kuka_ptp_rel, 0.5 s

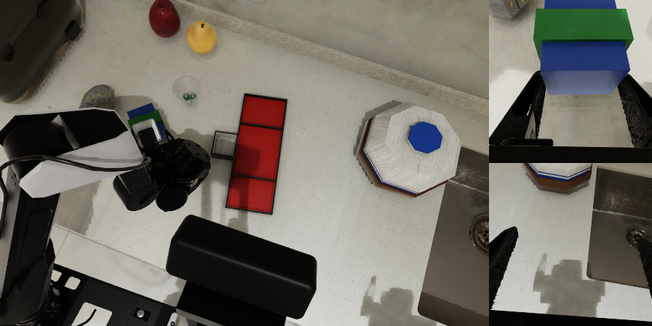R joints 1 2 0 0 1 -3, 140 -329 215, 93 3 -35, 4 -100 4, 101. L joints -33 118 -34 -39 65 -52, 343 269 58, 62 59 -53, 66 -75 -6, 58. Camera 156 0 781, 27 8 -96, 32 -95 1

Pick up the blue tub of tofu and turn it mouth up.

L: PTP_REL {A1 -1.49, A2 -1.33, A3 -3.49, A4 -4.95, A5 -10.29, A6 17.38}
L: GRIP(44.1)
